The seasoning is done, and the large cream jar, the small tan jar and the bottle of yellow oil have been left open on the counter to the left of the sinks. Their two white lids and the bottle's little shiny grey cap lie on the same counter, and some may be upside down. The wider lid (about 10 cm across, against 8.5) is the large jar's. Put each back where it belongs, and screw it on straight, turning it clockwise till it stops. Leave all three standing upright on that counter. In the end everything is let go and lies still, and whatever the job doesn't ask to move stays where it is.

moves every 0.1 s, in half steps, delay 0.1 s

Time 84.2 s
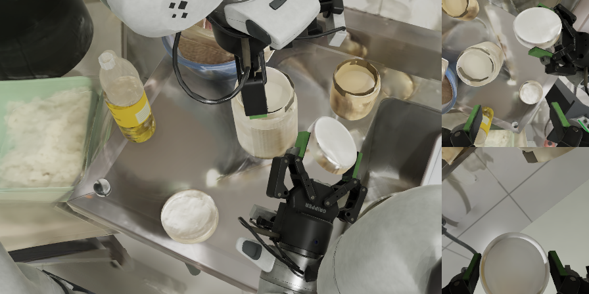C559 R525667353532465588413452512087e551586268 L500647357504600503501503400091e406552282

R490452517512514417490 L588528480496534507500
R489460513511508437490 L567520489497526505500
R486464510509504452490 L554512493497520503500
R485472506507498469490 L537504499498514500500
R484478502506494482490 L524498504500510500500
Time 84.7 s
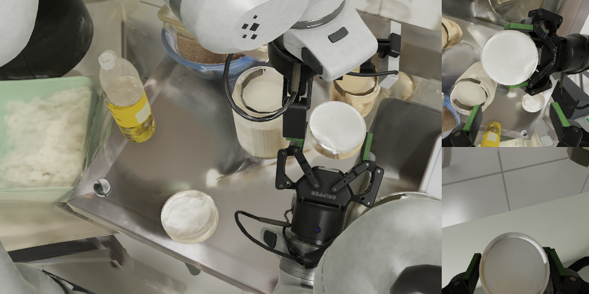C559 R527662355523450583403493523087e547589267 L512653352500600500484500401091e416551290

R483480498506492490490 L516494506500506498500
R483482498506490492490 L514492505
R485482498506490492490 L514492505
R485484500507490494490 L512492505
R489488499505492495490 L511494503
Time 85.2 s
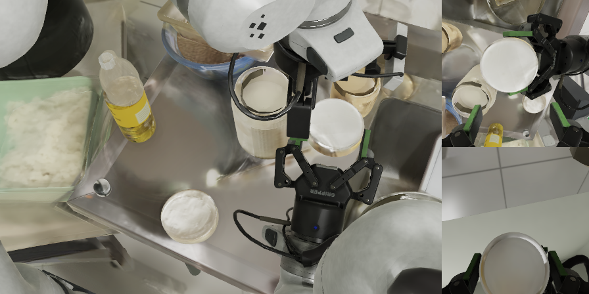C559 R525661356520447583403499523087e546589266 L514653352500600500482500402091e418551291

R495492497501494498490 L509498502
R497496497 L506502500
R500496498 L504502499
R502494500
R502494500
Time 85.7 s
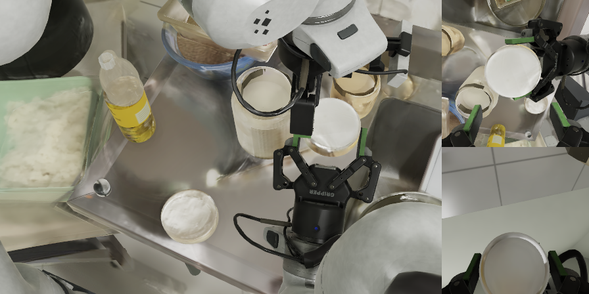C559 R524660355517446582402501520087e546589266 L515652353500600500480500402091e418551291

R502494501
R502494500
R502494500
R502496500
hold
hold
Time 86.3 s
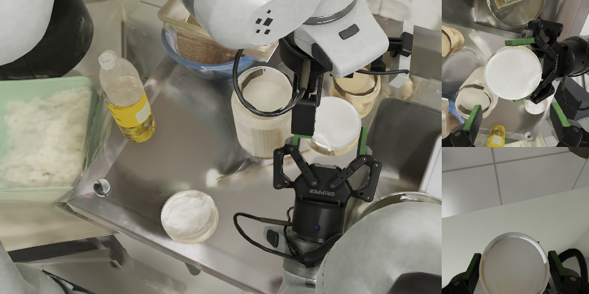C559 R524659355517446582402500520087e546588266 L516652353500600500480500402091e419551291

hold
R500504502
R500504502
R500504502
R500504502
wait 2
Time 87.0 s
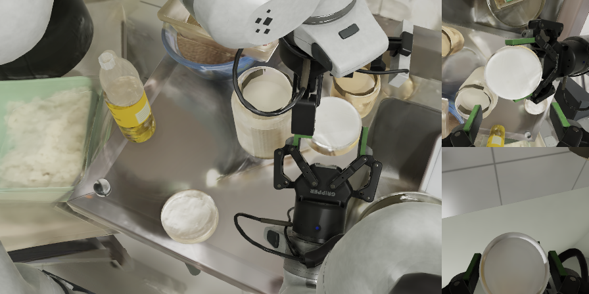C559 R524659355517446582402500520087e546588265 L516652353500600500480500402091e419551292

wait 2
L498512499
L498526500
L498542500
L500558502
L503568503
L503572503
L511560501
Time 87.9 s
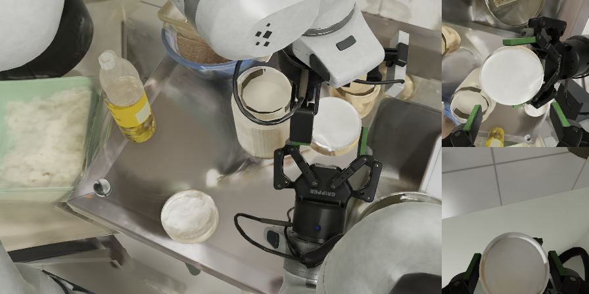C559 R524659355517446583402500520087e546588265 L515658353500600499481499402091e420551293

L518546500
L526530498
L532520496
L528514497
L531510499
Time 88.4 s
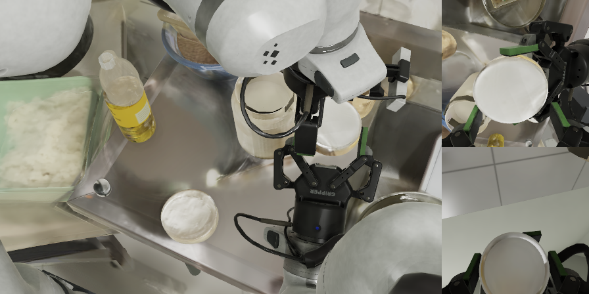C559 R524659355517446583402500520087e546588265 L517663352500600499479499402091e423551295

L531510500
L535510499
L538510497
L542510496
L540512494
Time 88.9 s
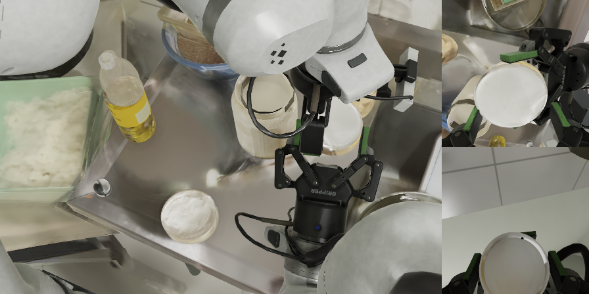C559 R525659355517446583402500520087e546588265 L519663352500600499479499402091e424551295

L534512496
L528512495
L525510494502498501491
L523510494502498501491
L521510495502498501491
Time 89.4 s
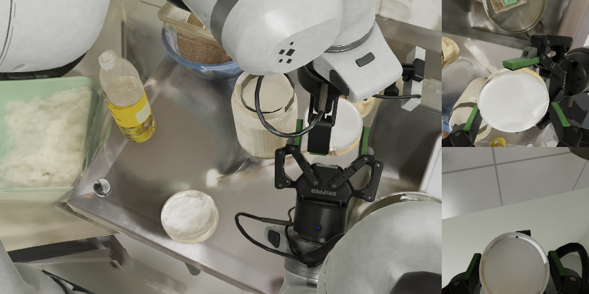C559 R525660355517446583402500520087e546588265 L521663352500600499479499402088e426552296

R496498501 L520512491
R496498501 L518512491
R494496501 L518512491
R494496501 L518512491
R494496501 L518512491
R494496501 L518512491
R494496501 L518512491
R494496501 L518512491502498501487
R494496501 L518510491
R494496501 L518512491
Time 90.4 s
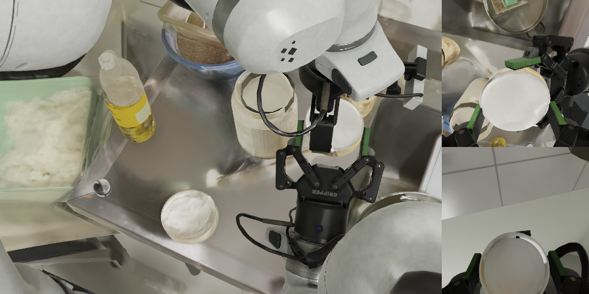C559 R525660355517446583402500520087e546588266 L522663352500600499479499402086e426552297

R494496501 L518512491
R494496501 L518510491
R494496501 L516512492
R494496501 L516512492
R494496501 L516512492
R494496501 L516512492
R494496501 L516510492
R494496501 L516510492
R494496501 L516510492
R494496501 L518510491
R494496501 L518510491
R494496501 L516510492
R494496501 L516510492
R494496501 L516510492
R494496501 L516510492
R494496501 L516510492
R494496501 L516510492
R494496501 L516510492
R494496501 L516510492
R494496501 L516510492
R494496501 L516510492
R494496501 L516510492
R494496501 L516510492
R494496501 L515508494502498501514
R494496501 L512506497502498501505
R494496501 L516508496502498501505
R494496501 L517508496
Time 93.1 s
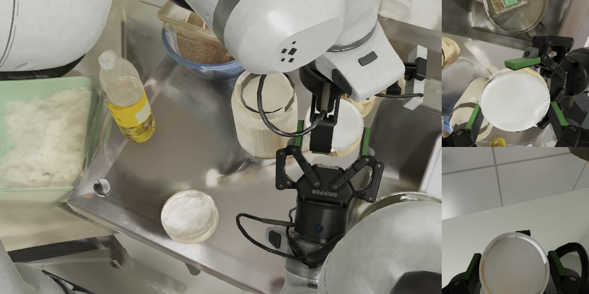C559 R525660355517446583402500520087e546588266 L522663352500600499479499402089e426552297

L516508500
L515510500
L513510501
L511508501
L509508502
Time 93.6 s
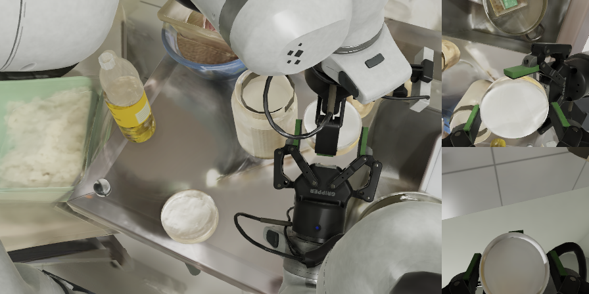C559 R524659355517446583402499520087e546588265 L523663352500600499479499402091e427552297

L507508502
L504508501
L502506501
L500506502
L499504502
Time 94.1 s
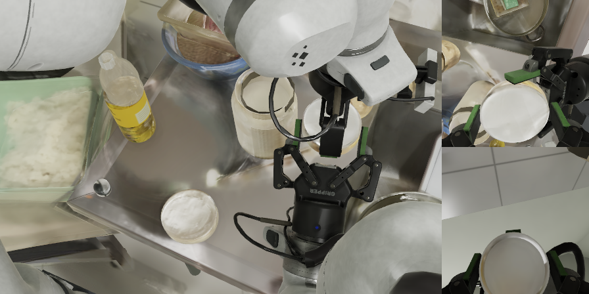C559 R524659355517446583402500520087e546588265 L524664351500600500480500402091e428552298

L499502502
L497500503
L497498505
L497498505
L495498505
L492498508
L491498506
L493498506
L495498503
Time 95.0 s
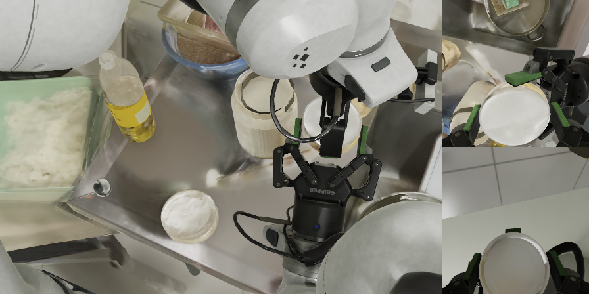C559 R524659356517446582402500520087e546588265 L524664352500600500481500402091e429552298

L495498503
L495498503
L495498503
L494498501
L496498501
L496498501
L496498499500502500482
L496498499500502500482
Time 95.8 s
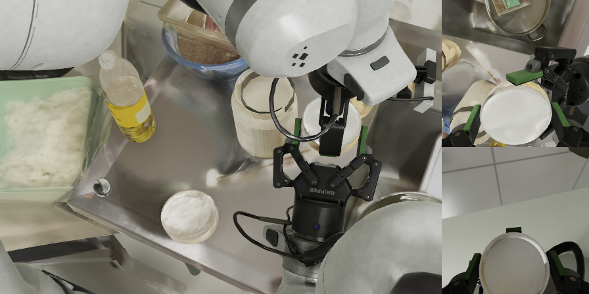C559 R524659356517446582402500520087e546588265 L524664352500600500481500402091e429552298

L496498499500502500482
L496498501500502500485
L496498501500502500485
L496498501500502500485
L496498501
L496498501
L496498501
L496498501
L496498501
L496498501
L496498501
L496498501
L496498501
L496498501
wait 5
R501502498502500500514
hold
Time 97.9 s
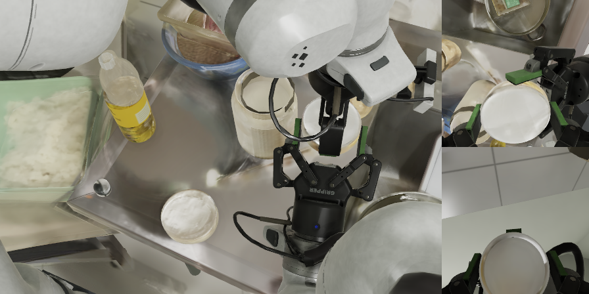C559 R524659356517446583402500520087e546588265 L524664352500600500480500402088e428552298

hold
R501504498
R499516486
R499526471 L500502494
R496542451498498509500 L502502493
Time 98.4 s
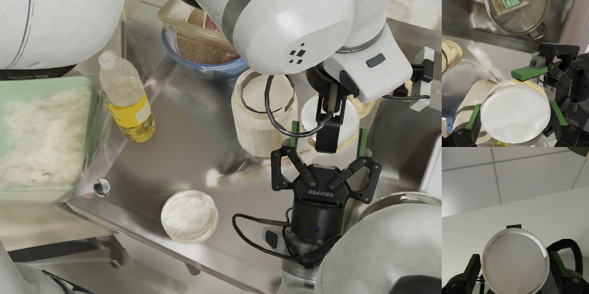C559 R524659354516445582402501520091e546588265 L523664353500600500478500402088e428552298

R496558435498496517500 L502500493
R508564451495484555500 L506494509
R517566471492474591500 L510488524
R530564497489466622500 L521488559500480498490
R541562515486460640500 L531490589500464500490
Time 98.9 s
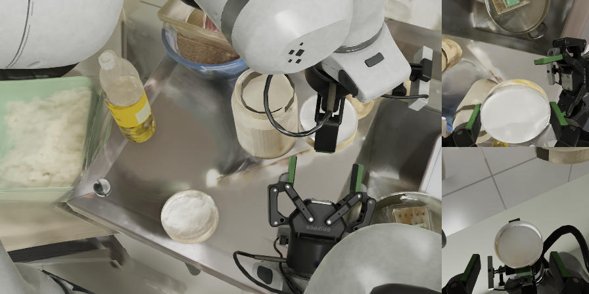C559 R522669345519451585404474506091e544591266 L523664354500600500480500402088e429552298

R546560526484458648500 L546508618498432500490
R548554525483456653500e588428505 L561532637499406502490
R544546526485458654500e588424498 L572554649497390503490
R536542528489458655500 L580568653495382503490
R531542540496468658500 L578580645497386503490
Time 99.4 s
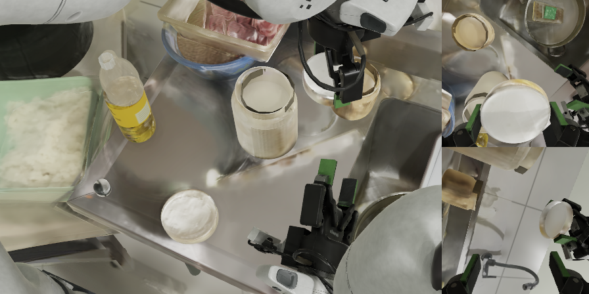C559 R530683349526481595467406490091e555587271 L527663373501600501530501405088e435555306

R532548552499478659500 L573588634497390503490
R529552565499488661500 L562598606497408503490
R525554574499496661500 L553606581498420500490
R522552579500500655500 L545602557500438500490
R516550587499504651500 L539596542500448498490
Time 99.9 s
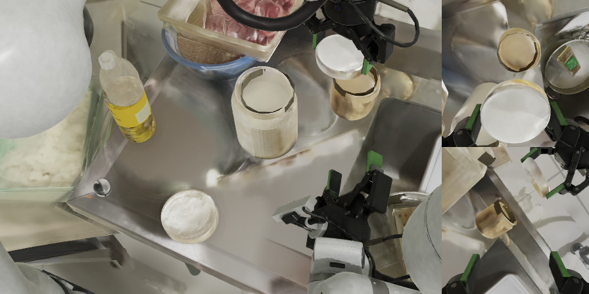C559 R537695358520505598565425491091e569582275 L533678393499600500581501441088e450565321

R506548599499506626500 L536576528500462498490
R499548610499508603500e564544548 L534558522500470498490
R489546612498508575500e550558549 L534538514499482496490
R482544608498506556500 L533526510499488496490
R479538590498506540500 L531520509499492496490
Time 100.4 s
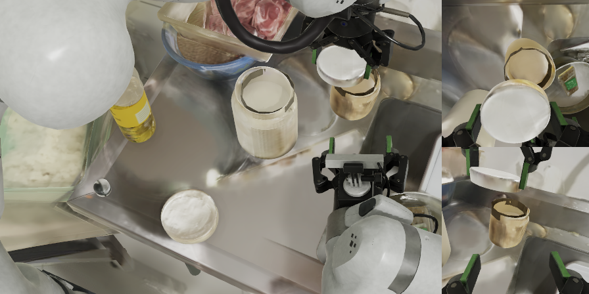C559 R541702373515518597598484488091e581585281 L534688396498600500591502458088e455569325

R482530575500504531500 L529518509499494496490
R485518553499502521500 L529520507
R489510538500500515500e528528520 L529520507
R490502527499500511500e526518514 L524520506
R494498524499500511500 L518516506
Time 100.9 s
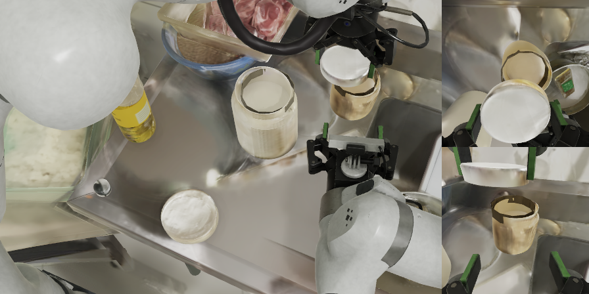C559 R539707381515520597599496485091e583592285 L536688397500600500592500460088e456570325

R495496522500500508500 L510510506
R493496522500500508500 L503502503
R495500520500500506500 L499496502
R497502513 L496494499
R498504507 L495494497
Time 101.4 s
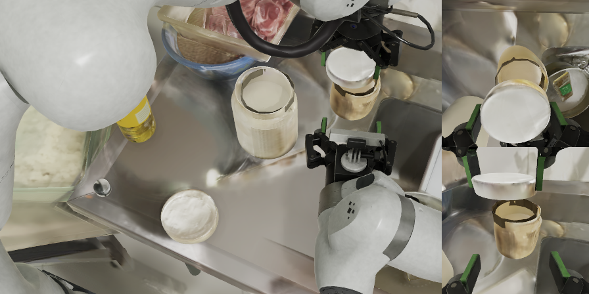C559 R539706384514521597599500485091e585593286 L539691398500600500592500461088e458573327

R498504500 L495496495
L495496495
L495496495
L495496495
R500496500 L495496495
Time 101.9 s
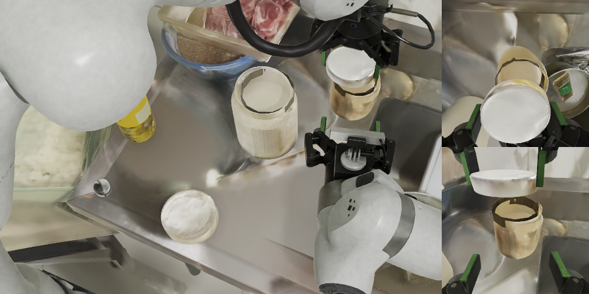C559 R539707384514521597599501485091e586594287 L539691398500600500592500461088e458573327

R500496500 L495496495
R500496500 L495496495
R500496500 L495496495
L495498495
R500496500 L495500495
L495502495
L497502497
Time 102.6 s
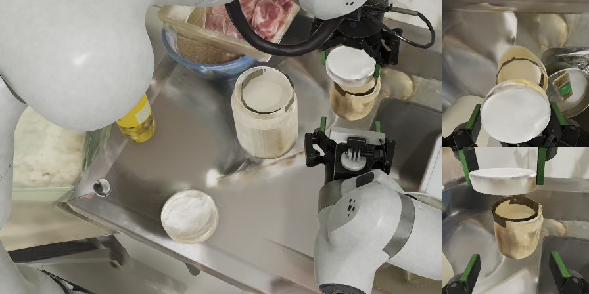C559 R539707384514521597599501485091e586594287 L538690398500600500592500461088e458572326

hold
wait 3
R505500513
R511502526
R516506539
R518514549
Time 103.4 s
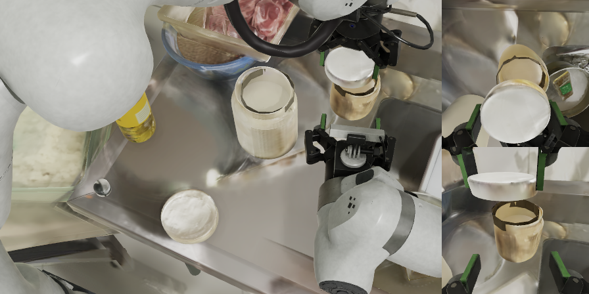C559 R539706386514520597599500485091e586594287 L538690397500600500592500461088e458572326

R517522549
R514526546
R509532543e517540520
R508534541e516542521
R508534531
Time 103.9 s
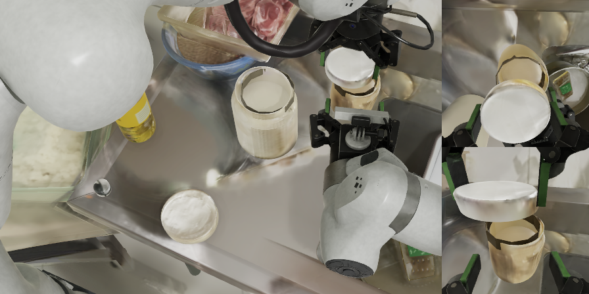C559 R541705394514519597599499486091e587596288 L538690397500600500592500461088e458572326

R507532529
R507530527
R506528525
R507526521
R507526521
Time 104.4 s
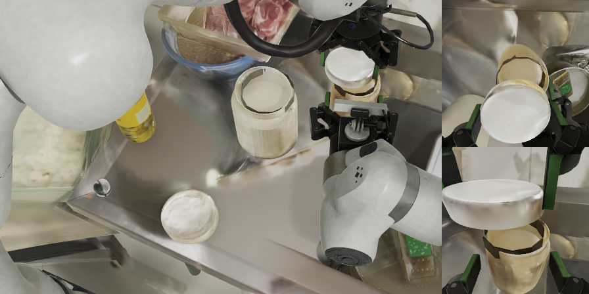C559 R542707398514519597599499486091e588599289 L538690397500600500592500461088e458572326

R507526521
R508528523
R509526518
R508526515
R506526509
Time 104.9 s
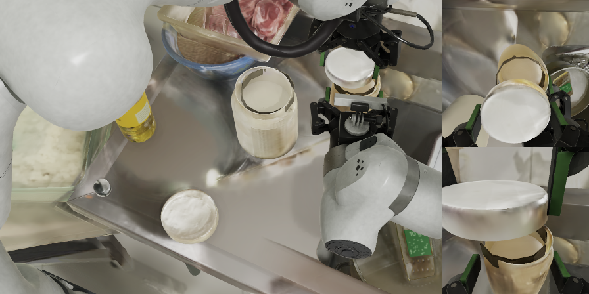C559 R542707401514519597599499486091e588600290 L538690397500600500592500461088e458572326

R506524507496500501491
R505524505496500501491
R505522505496500501480
R505522503497500503484
R504520501497502503473
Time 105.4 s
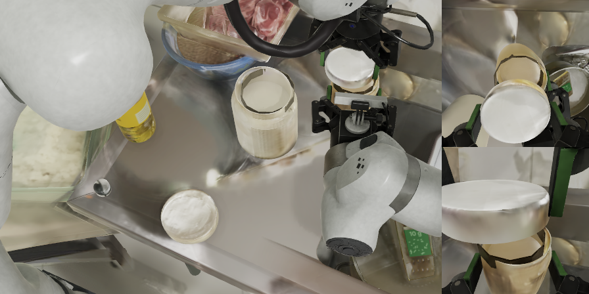C559 R542708402514519597599499486086e588601290 L538690397500600500592500461088e458572326

R504520499497502503473
R503520497496502501473
R503520495
R503520495
R503520495
R503520495
R503520495
R503520495
R503520495
R503516495497502503514
R501512496497502503505
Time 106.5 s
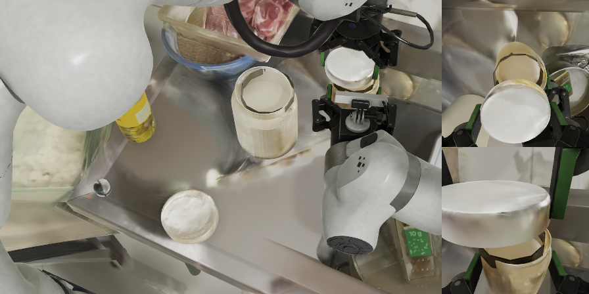C559 R542708403514519597599499486086e588602291 L538690397500600500592500461088e458572326

R501516496497502503505
R501520496
R502514501
R501508504
R502504508
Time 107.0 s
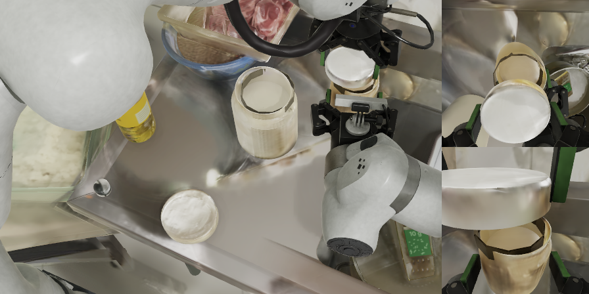C559 R543711402514521597599499486091e588603291 L538690397500600500592500461088e458572326

R500502508
R500500506
R499498504
R499496502
R499496502
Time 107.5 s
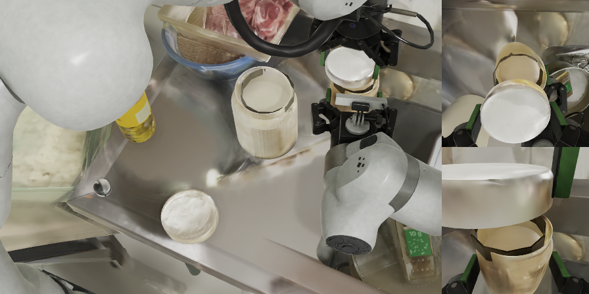C559 R543712403514521597599500485091e588604292 L538690397500600500592500461088e458572326

R498496500500500500491
R500496500500500500491
R500496498500500500480
R500496498500500500483
R500496498500500500472
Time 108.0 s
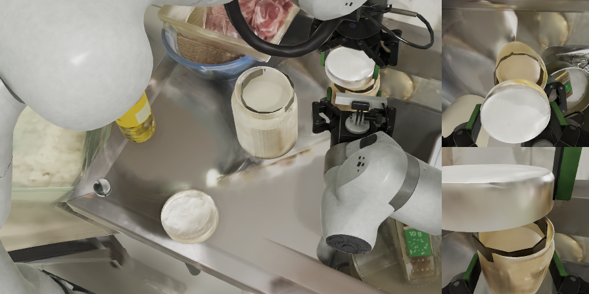C559 R543711403514521597599500485087e588604292 L538690397500600500592500461088e458572326

R500496498500500500472
R500496498500500500472
Re491492496
Re491492496
hold
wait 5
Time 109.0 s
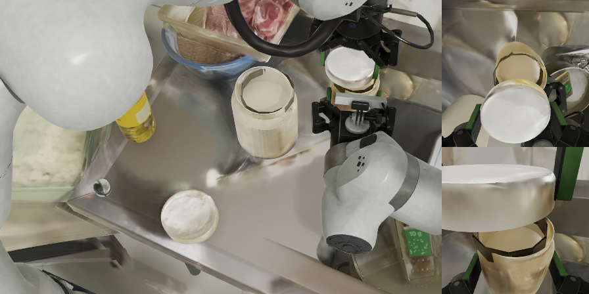C559 R543711403514521597599500486087e588604292 L538690397500600500592500461088e458572326

hold
R504498499
R506498499
R506498500
R506496500
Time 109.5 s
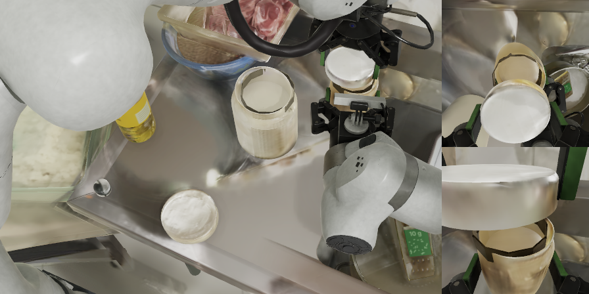C559 R542711403514521597599500486087e587604291 L538690397500600500592500461088e458572326

R504496501
hold
hold
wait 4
L504506509500504500490
L511510518500506500490
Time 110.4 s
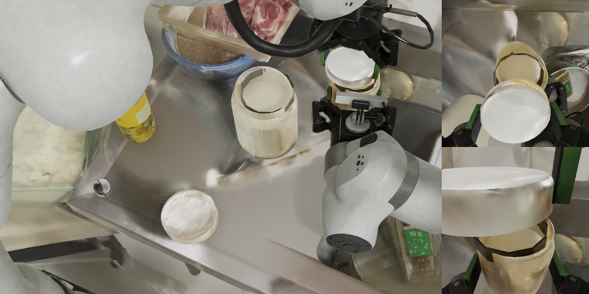C559 R543711404514521597599500485087e587603291 L538690397500600500592500461088e458572326

L517518527500508500490
L520524532500510500490
L522526530500508500490
L518528522500506500490
L516526515
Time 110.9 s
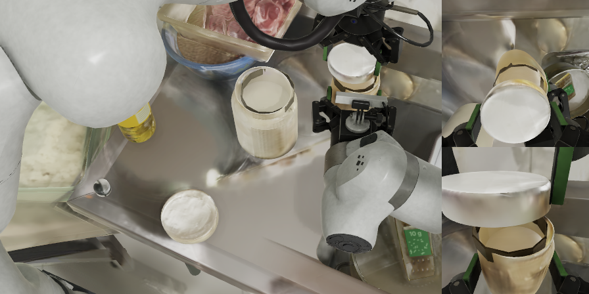C559 R543711404514521597599500485087e587603291 L540692401500600500590500456088e460575329

L513524509
L510518506
L507516504
L507518504
L507520504
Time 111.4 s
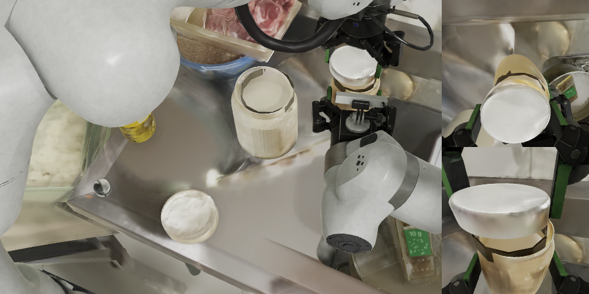C559 R543711404514521597599500485087e587603291 L541696402499600500590501456088e462578330

L507516504
L509512504
L510508506
L510506506
L510506506
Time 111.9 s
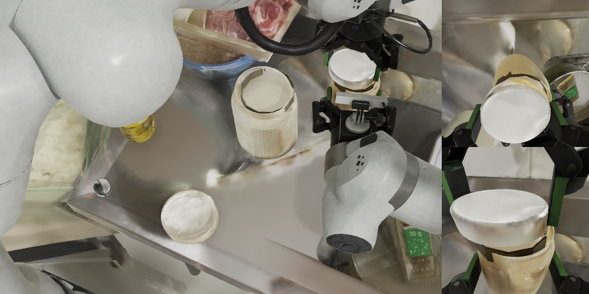C559 R543711403514521597599500485087e587603291 L540697402499600499590501455088e462578331

L507506504
L505504503
L502502501
hold
hold
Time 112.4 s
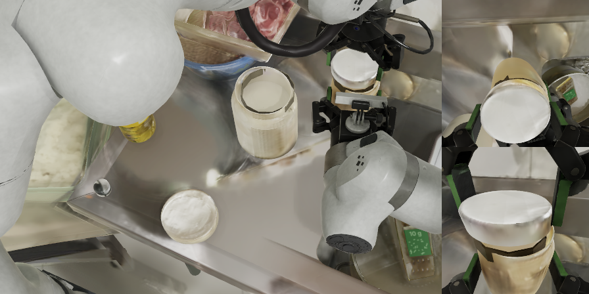C559 R543711403514521597599500485087e587603291 L542698403500600500590500455088e462579331

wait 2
L498502500
L498508500
L498512500
L498516500
L498518500
L499518502
L498516500
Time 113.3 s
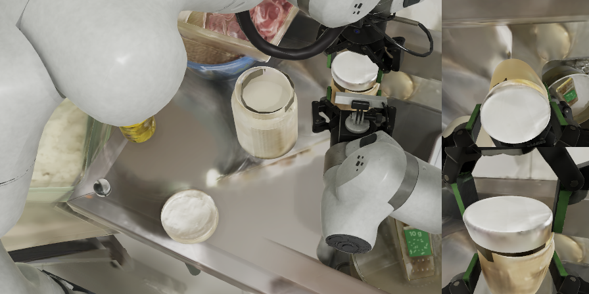C559 R543711403514521597599500485087e587603291 L542700403500600500589500455088e463580332

L498516500
L498516500
L498514500
L496514501
L496514501
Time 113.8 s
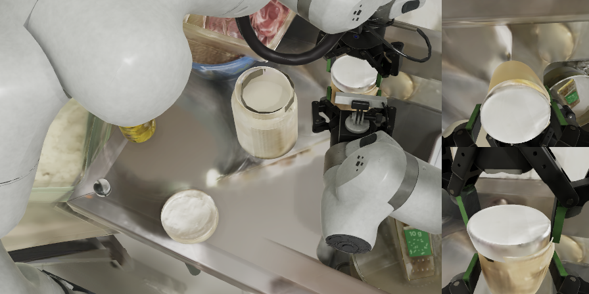C559 R543711403514521597599500485087e587603291 L542703403500600500589500455088e464581332

L496514501
L497516503
L497520503
L495522503
L495524503
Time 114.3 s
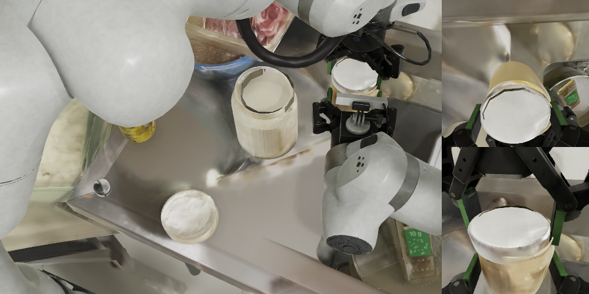C559 R543711403514521597599500485087e587603291 L542704402500600500589500455088e464581333

R499498502 L493526504
R497498503 L493526504
R497498503 L493526504
R497498503 L493526504
R497498503 L493526504
R497498503 L500500500
R497498503
R497498503
R497498503
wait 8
L500502498500508500490
L500504498500516500490
L500504498500530500490
L500506498500540500490
L500506498498552499490
L500508498498560499490
L500508498498572499490
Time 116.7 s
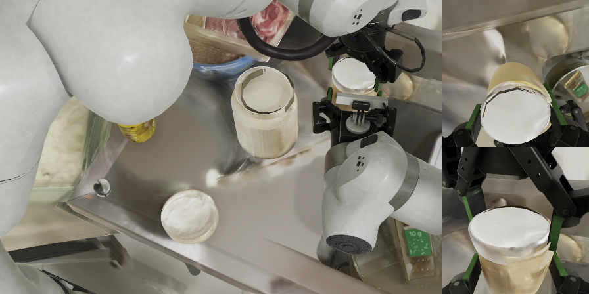C559 R543711403514521597599500485087e587603291 L542704403500600501578501438088e464582333

L500510498498580499490
L501512498500588500490
L501514498500592500490
L501514498500594500490
L501516498498594499490
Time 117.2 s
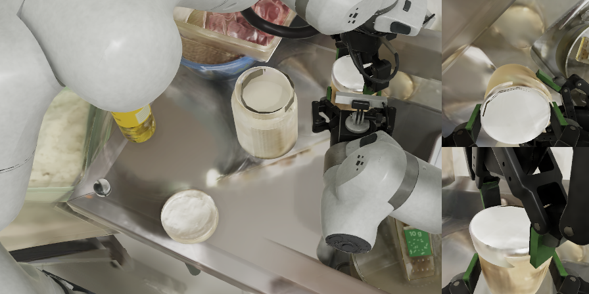C559 R543711403514521597599501485087e587603291 L542704403500600501536501407088e461582336

L501516498498594499490
L501518498498596499490
L502520500498584499490
L502520500500574498490
L500520500500560500490
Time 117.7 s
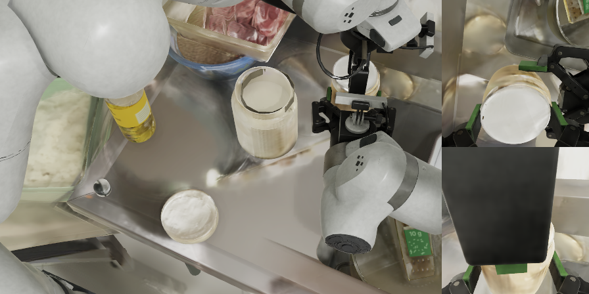C559 R543711403515521597599501485087e587604291 L542704403500600500480500402088e459582339

L500520500500554500490
L500518502500550500490
L500518500498548499490
L500518500498548499490
L500520500498548499490
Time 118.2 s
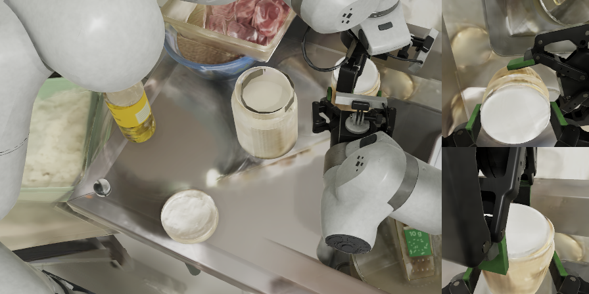C559 R543711403515521597599500485087e587604291 L542704403500600501453501412088e458582340

L500500500500500500490
L500500500500500500490
hold
hold
hold
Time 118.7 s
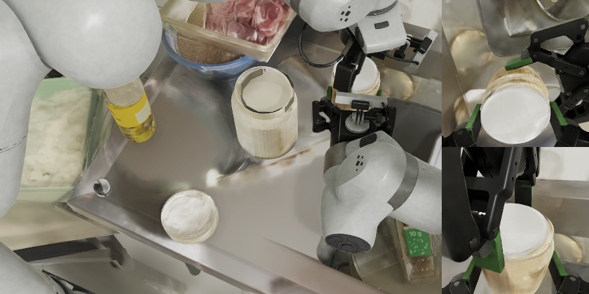C559 R543711404515521597599500485087e587604291 L542704403501600500448501414087e457583341

R500498498500498500514 L501500498500500500514
L500500498499500502500
R499496496
R501498496
R508510490 L504494499
